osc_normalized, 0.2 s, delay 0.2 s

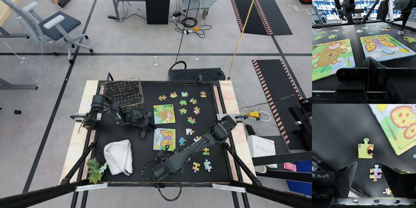R -249 -66 36, 0 -1 -100, 72 -69 1, 58. L -24 27 14, -24 -90 -36, -96 26 -1, 0. Camera -247 14 910, 42 0 -91, 0 -100 0

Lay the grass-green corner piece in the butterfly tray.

[0.008, 0.016, -0.022, 0.000, 0.000, 0.000, -0.45, 0.000, 0.000, 0.000, 0.000, 0.000, 0.000, 1.00]
